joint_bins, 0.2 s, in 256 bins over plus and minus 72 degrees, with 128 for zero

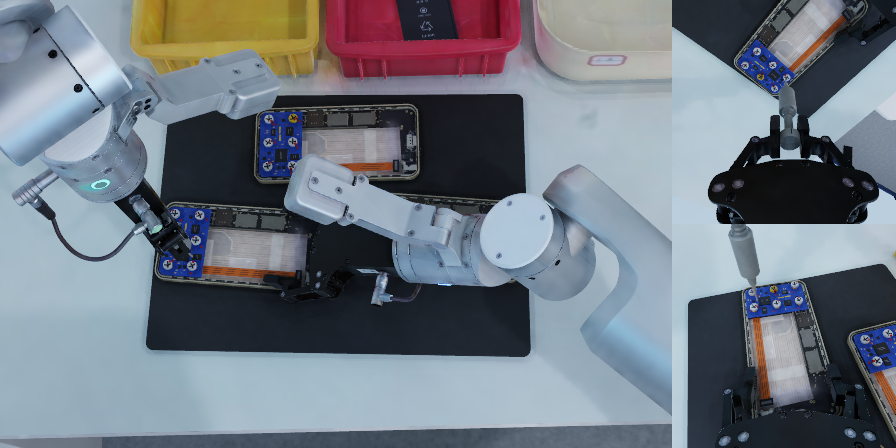R joints 34 20 -59 -83 21 24 32, 413 120 24, 17 82 -54, 98 -20 1, 63. L joints -121 42 131 -102 -98 65 -9, 397 213 131, 2 -1 -100, -77 -63 -1, 15. Camera 154 -1 861, 32 9 -94, 4 -100 -8

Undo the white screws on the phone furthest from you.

128 128 128 128 128 128 128 226 119 123 142 126 169 97 93 0
